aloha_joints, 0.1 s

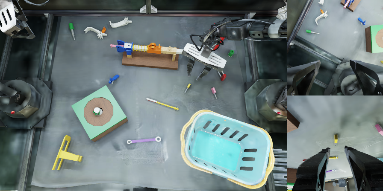R joints -35 2 37 26 55 68, 103 -176 59, -30 18 -94, -48 -88 -1, 25. L joints 64 -39 25 -9 91 33, 162 359 280, 12 -23 -97, -88 -48 1, 61. Camera -248 -5 862, 32 2 -95, 2 -100 -2
[1.109, -0.674, 0.432, -0.149, 1.582, 0.583, 0.99, -0.615, 0.031, 0.644, 0.455, 0.956, 1.184, 0.40]

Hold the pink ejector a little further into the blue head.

[1.109, -0.674, 0.432, -0.149, 1.582, 0.583, 1.00, -0.611, 0.039, 0.643, 0.455, 0.955, 1.185, 0.40]
